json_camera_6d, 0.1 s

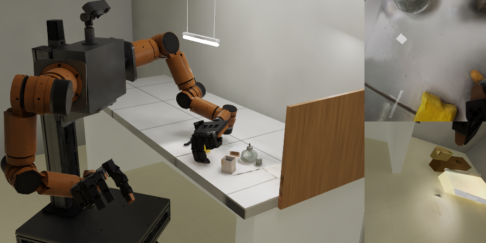R -207 275 1390, 72 69 -3, 35 -32 88, 150, tips -94 -46 167, -184 -207 115, -160 -231 111, -37 -90 42, -19 -109 34. L 96 168 1978, 1 94 35, 11 35 -93, 48, tips -95 74 149, -107 129 150, -77 141 150, -37 91 43, -18 109 36. Camera 854, 0 -94 -34
{"right": {"position": [-0.207, 0.275, 1.390], "rotation": [-0.597, 0.644, 0.478, 0.353, -0.324, 0.878], "gripper": 0.150, "thumb": [-0.094, -0.046, 0.167], "index": [-0.184, -0.207, 0.115], "middle": [-0.160, -0.231, 0.111], "ring": [-0.037, -0.090, 0.042], "little": [-0.019, -0.109, 0.034]}, "left": {"position": [0.096, 0.168, 1.978], "rotation": [0.994, -0.051, 0.100, 0.112, 0.346, -0.931], "gripper": 0.048, "thumb": [-0.095, 0.074, 0.149], "index": [-0.107, 0.129, 0.150], "middle": [-0.077, 0.141, 0.150], "ring": [-0.037, 0.091, 0.043], "little": [-0.018, 0.109, 0.036]}}

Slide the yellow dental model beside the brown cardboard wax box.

{"right": {"position": [-0.207, 0.275, 1.390], "rotation": [-0.597, 0.644, 0.478, 0.353, -0.324, 0.878], "gripper": 0.150, "thumb": [-0.094, -0.046, 0.167], "index": [-0.184, -0.207, 0.116], "middle": [-0.160, -0.230, 0.112], "ring": [-0.038, -0.091, 0.042], "little": [-0.019, -0.109, 0.034]}, "left": {"position": [0.110, 0.169, 1.975], "rotation": [0.990, -0.060, 0.124, 0.137, 0.345, -0.928], "gripper": 0.048, "thumb": [-0.096, 0.073, 0.150], "index": [-0.107, 0.129, 0.150], "middle": [-0.077, 0.141, 0.150], "ring": [-0.037, 0.091, 0.042], "little": [-0.018, 0.109, 0.035]}}
